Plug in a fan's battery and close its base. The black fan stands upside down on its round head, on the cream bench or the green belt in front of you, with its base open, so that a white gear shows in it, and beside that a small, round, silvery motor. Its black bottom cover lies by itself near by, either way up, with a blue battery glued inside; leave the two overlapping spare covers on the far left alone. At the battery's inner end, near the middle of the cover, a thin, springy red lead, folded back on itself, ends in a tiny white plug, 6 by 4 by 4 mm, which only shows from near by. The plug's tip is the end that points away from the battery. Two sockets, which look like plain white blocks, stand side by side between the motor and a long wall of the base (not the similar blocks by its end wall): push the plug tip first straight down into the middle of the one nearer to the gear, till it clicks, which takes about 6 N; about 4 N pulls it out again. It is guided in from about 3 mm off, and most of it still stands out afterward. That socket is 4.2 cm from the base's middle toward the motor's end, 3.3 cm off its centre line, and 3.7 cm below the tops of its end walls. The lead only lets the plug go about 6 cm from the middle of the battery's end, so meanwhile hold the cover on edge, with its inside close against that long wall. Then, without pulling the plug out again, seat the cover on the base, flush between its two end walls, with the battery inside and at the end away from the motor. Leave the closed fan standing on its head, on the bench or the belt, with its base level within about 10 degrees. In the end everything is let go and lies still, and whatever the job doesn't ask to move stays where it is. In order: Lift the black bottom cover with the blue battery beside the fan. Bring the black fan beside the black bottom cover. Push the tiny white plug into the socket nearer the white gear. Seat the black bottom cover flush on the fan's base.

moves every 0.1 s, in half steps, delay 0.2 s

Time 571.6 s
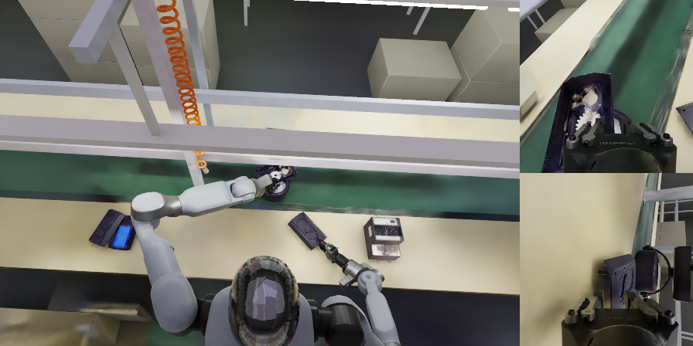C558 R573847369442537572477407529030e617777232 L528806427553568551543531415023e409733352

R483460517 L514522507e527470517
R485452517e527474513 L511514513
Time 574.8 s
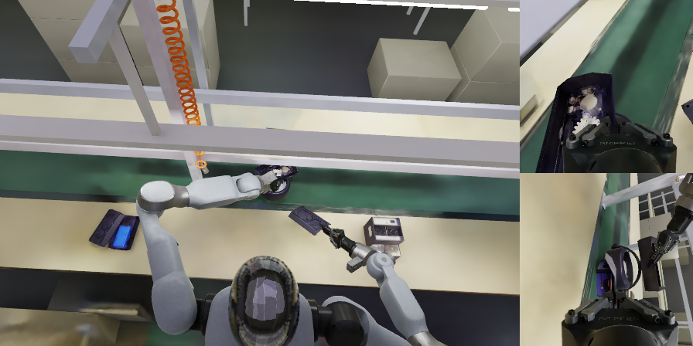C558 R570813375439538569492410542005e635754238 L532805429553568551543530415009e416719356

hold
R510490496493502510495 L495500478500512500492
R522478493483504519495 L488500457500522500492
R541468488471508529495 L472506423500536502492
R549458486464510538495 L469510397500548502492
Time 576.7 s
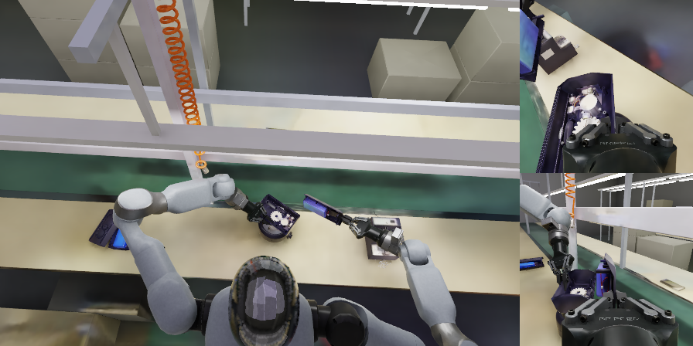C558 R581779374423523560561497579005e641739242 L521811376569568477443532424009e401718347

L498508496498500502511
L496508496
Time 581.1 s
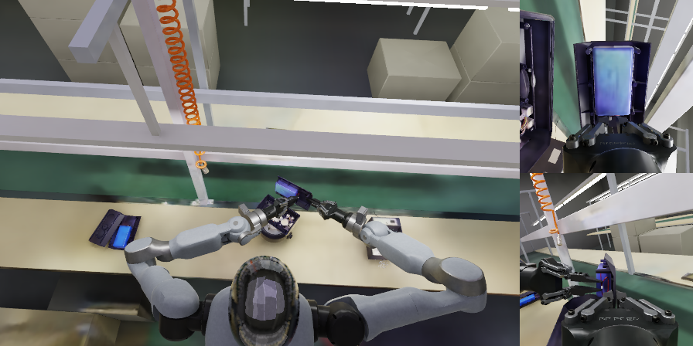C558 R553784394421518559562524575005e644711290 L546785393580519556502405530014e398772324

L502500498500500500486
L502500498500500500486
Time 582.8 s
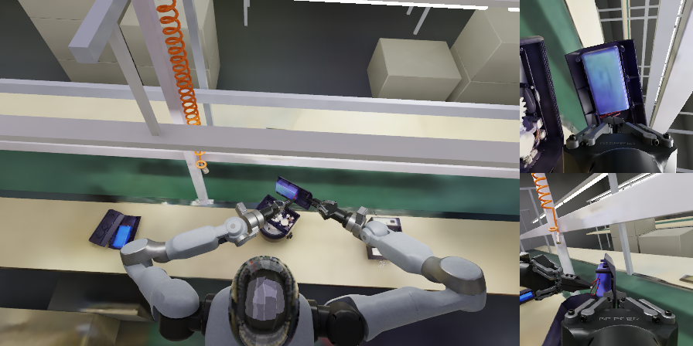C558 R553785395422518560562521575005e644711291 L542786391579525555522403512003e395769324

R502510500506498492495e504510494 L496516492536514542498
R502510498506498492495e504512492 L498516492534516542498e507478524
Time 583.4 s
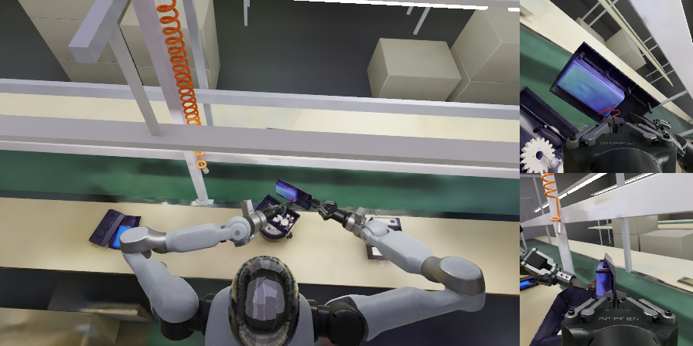C558 R553787395422520559562512578005e644711291 L540790390573539556562428470003e395760332

R502506500508498492495e504510494 L498516492536516542498
R500506500508498492495e504512494 L499516488534516544498
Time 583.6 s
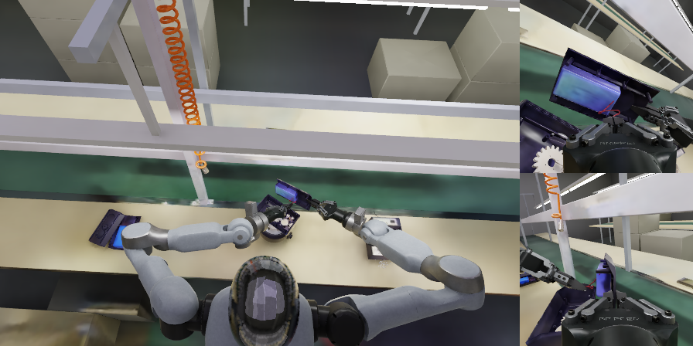C558 R553788395422522558561509579005e644711292 L539792390569543558571443458003e397757335

R500508502506498494495 L498516492534516544498e525492523
R500508500506496494495 L498514490536516542498e525498521
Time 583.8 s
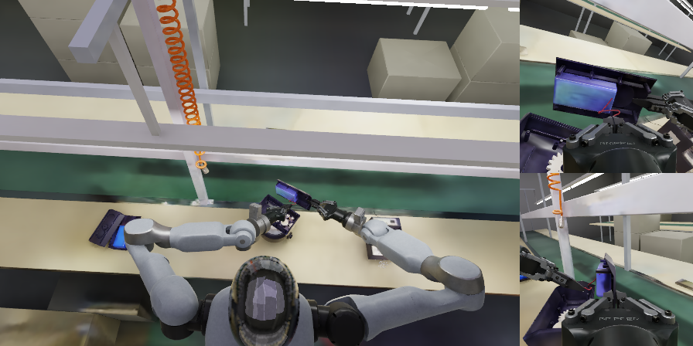C558 R553789395422522559561505579005e644712291 L539793390565546560576461447003e399755338

R502508500506496492495 L496518492536514542498
R500522500499498490495 L497528488519510525498
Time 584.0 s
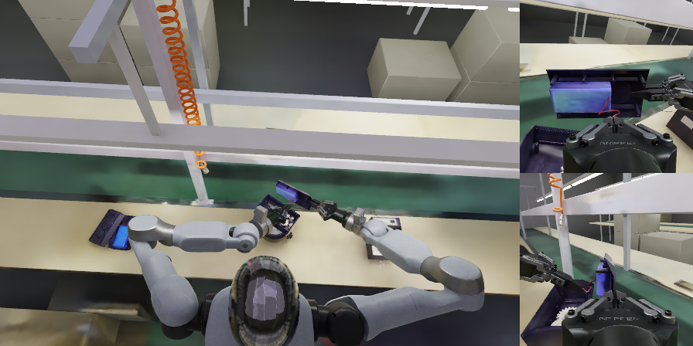C558 R553789395422523558560503580005e644712291 L538794390561547563577481439003e402754341

R496534498495500488495 L498536490504504506498
R496540494493498488495e498506508 L494544494
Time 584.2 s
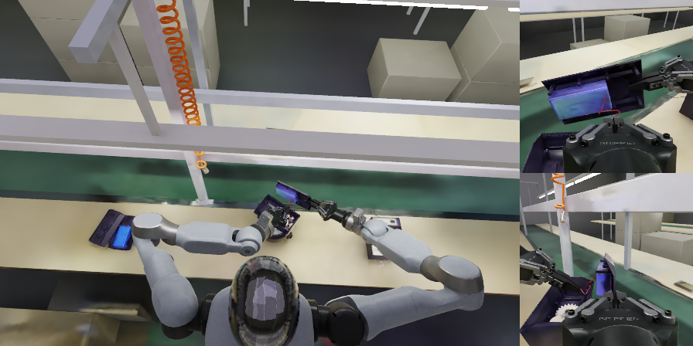C558 R553791395422524558560501580005e644712292 L538796389558548566576498435003e404753343

R494542492493498488495e498508508 L490550497
R496534494496498490495 L492542496e495524484
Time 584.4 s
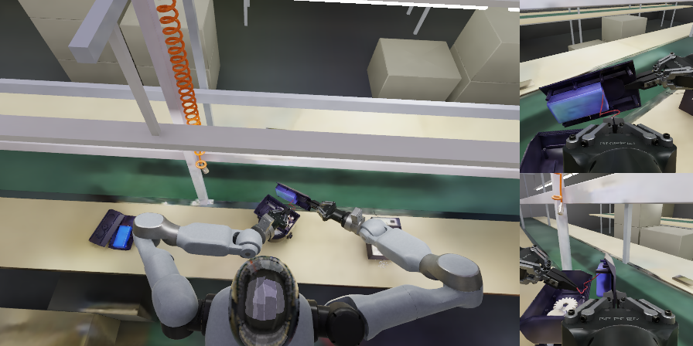C558 R554793396423527558560500580005e643712293 L538797388559547566575500434003e405754343

R496528496496498492495 L492538496e495524484
R496522496496498494495 L494526498
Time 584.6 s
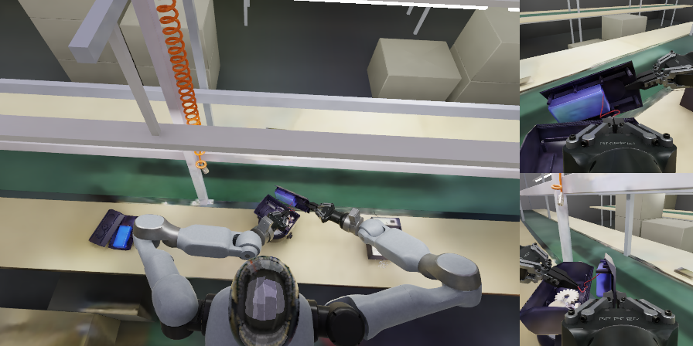C558 R553799395424533557560500580005e643713294 L538803387559547566575500434003e404756342

R498520498498500494495 L492518502
R500512498 L494512502
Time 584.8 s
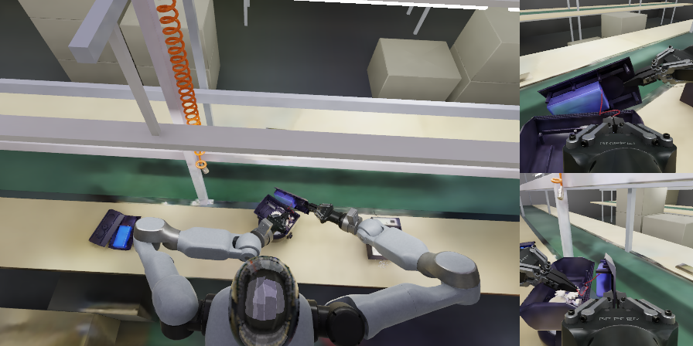C558 R552801395425535556560500580005e643713295 L538806387558548566575500434003e404758340

R500506496 L494510500
R498504496 L496506500
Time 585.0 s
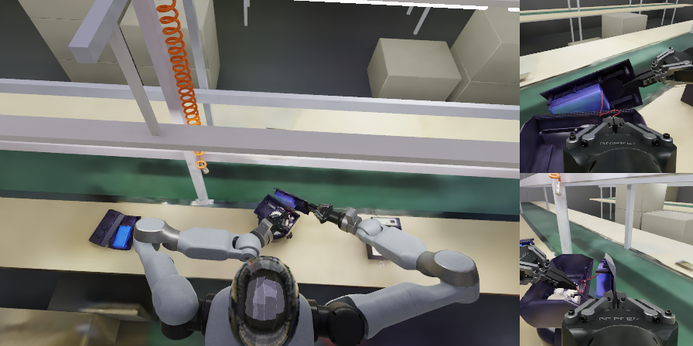C558 R553802395426536556560500580005e643712296 L537807387558547566575500434003e404758340

R498502496 L496506500
R498502496 L496506500
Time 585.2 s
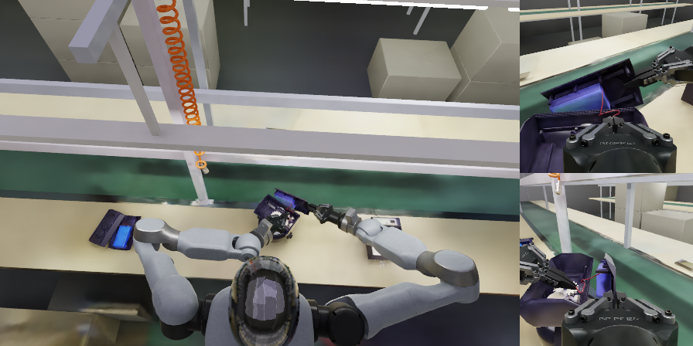C558 R553802395426536556560500580005e643712296 L537807387558548566575500434003e404759340

L496506500
L498504500
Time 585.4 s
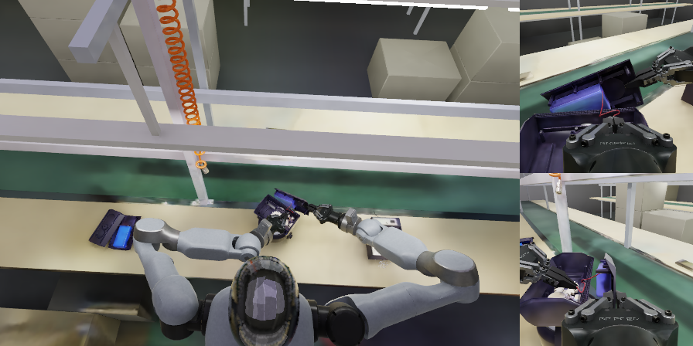C558 R552803395426537556560500580005e643712296 L537807387558548566575500434003e404759340

hold
hold
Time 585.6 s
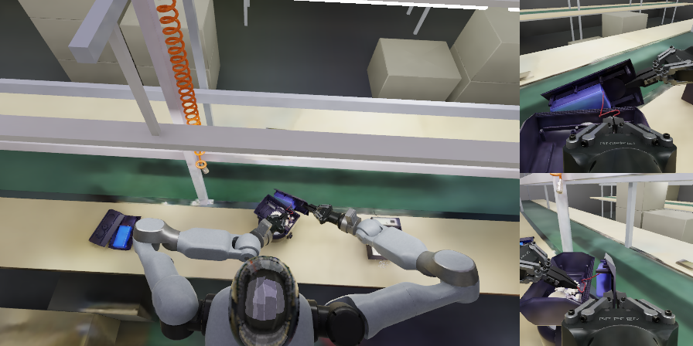C558 R552803395426537556560500580005e643712296 L537807387558548566575500434003e404758340

hold
L500504500
L502506498
L502508496
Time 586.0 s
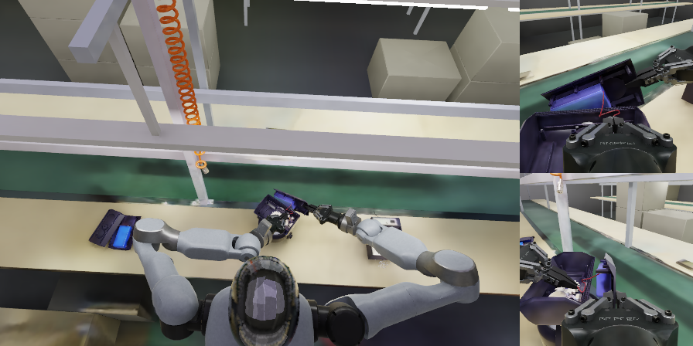C558 R552803394426537556560499580005e643712296 L537807387558548566575500434003e404758340

L504508496
L504510498
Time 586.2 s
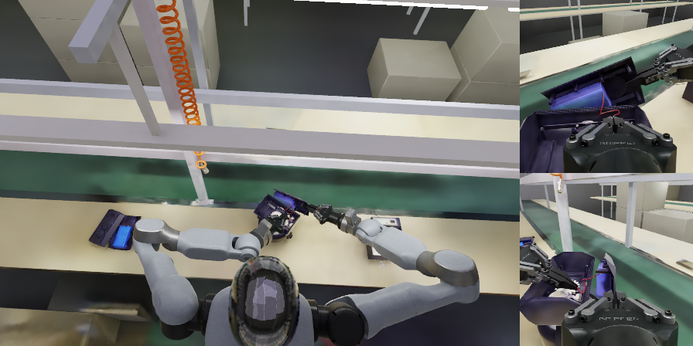C558 R552803394426537556560499580005e643712296 L537808387558548566575500434003e404759340

L502510498
L502512498
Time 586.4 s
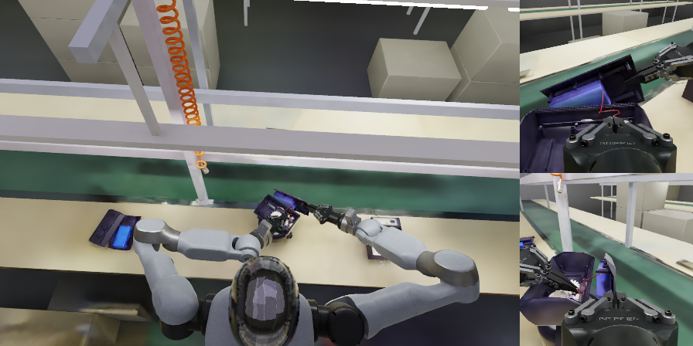C558 R552803394426537556560499580005e643712296 L537809386558548566575500434003e404759340

L500516498
L500518498
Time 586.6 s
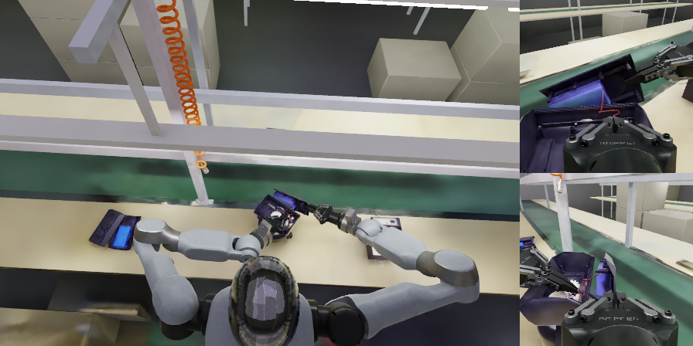C558 R552803395426537556560499580005e643712296 L537809387558547566575500434003e404759340

L500518496
L498518496
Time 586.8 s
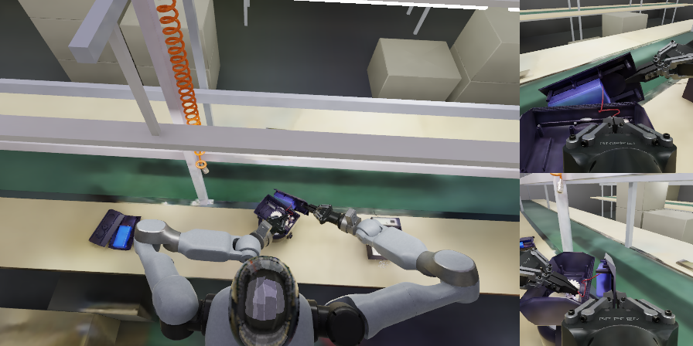C558 R552803395426537556560499580005e643712296 L537810387558547566575500434003e404760340

L498518496
L500510496
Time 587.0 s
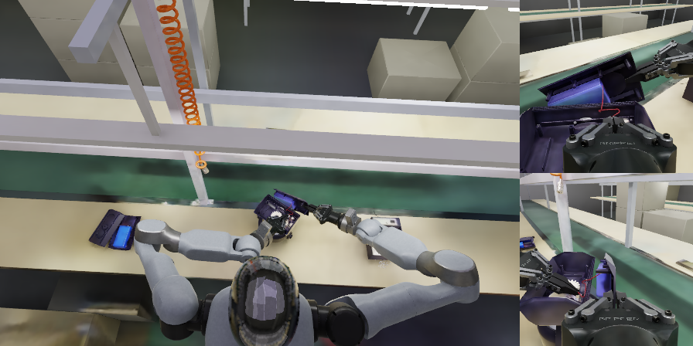C558 R552803395426537556560499580005e643712296 L537811387558547566575500434003e404760339

L498510496
L498510496
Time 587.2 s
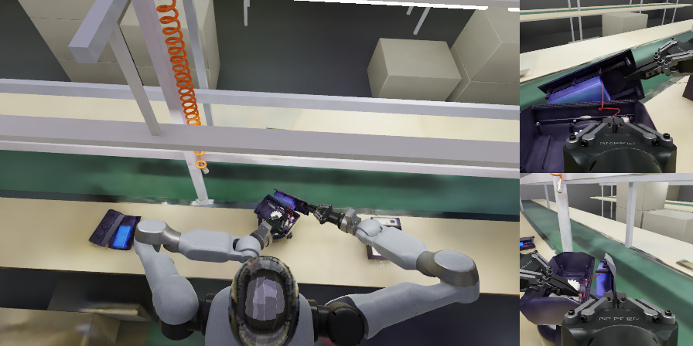C558 R552803395426537556560499580005e643712296 L537811387558547566575500434003e404760339

L498510496
L498510496
L498510496
L498510496
L498508496
L498508496
L500510496
L500514496
L498512496
L498512496
